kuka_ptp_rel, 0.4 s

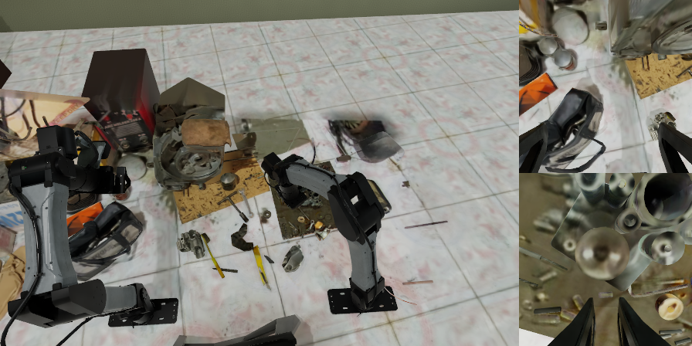R joints 33 116 85 -60 13 93, 332 -157 34, 12 -20 -97, -86 -50 0, 23. L joints 12 77 99 -85 6 12, 275 369 299, 46 -1 -89, -3 -100 0, 98. Camera -151 -30 929, 57 -1 -82, -5 -100 -2

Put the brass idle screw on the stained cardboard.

R: PTP_REL {A1 0.16, A2 0.63, A3 -0.62, A4 1.20, A5 0.00, A6 0.16}
R: GRIP(23.5)
